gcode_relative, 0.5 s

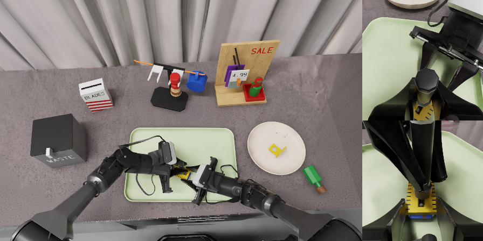R 240 -20 21, 39 80 -45, 90 -44 0, 37. L 252 -3 56, 9 -76 -65, -99 -11 -1, 17. Camera 17 -8 848, 46 0 -89, -3 -100 -2

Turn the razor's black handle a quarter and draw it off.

T1 G91 G1 X6.1 Y-3.7 Z0.1 A0.1 B0.1 C10.8 S27.5
T2 G91 G1 X0.1 Y0.4 Z0.1 A-0.1 B-0.1 C-5.1 S2.6
